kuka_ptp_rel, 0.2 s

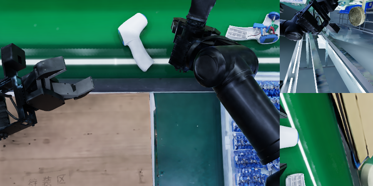R joints -34 -13 36 -68 -67 30 -59, 609 -168 29, 62 -25 -74, -36 -93 1, 78. L joints -10 28 -14 -77 110 66 -32, 417 87 206, 31 -89 33, -4 34 94, 106. Camera 145 -5 841, 33 -2 -94, -1 -100 1

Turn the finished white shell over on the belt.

R: PTP_REL {A1 -1.61, A2 1.21, A3 0.49, A4 4.79, A5 1.07, A6 -1.54, A7 2.97}
R: GRIP(68.8)
L: GRIP(106.6)
